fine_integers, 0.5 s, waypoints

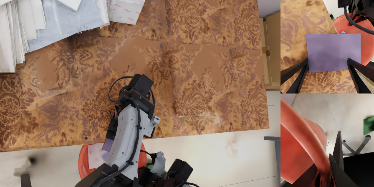R 98 -195 -89, 17 25 -95, -50 -81 -30, 17. L 284 -114 20, -25 -29 -92, -90 43 11, 98. Camera 299 195 856, 9 -41 -91, -5 -91 41
9776,-19466,-8935,-27431,7761,-1401,1664,28430,-11427,1987,14924,-23241,1507,9756

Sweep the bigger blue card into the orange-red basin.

9778,-19469,-8935,-27432,7753,-1399,0,22811,-8876,993,17509,-21403,1257,9778
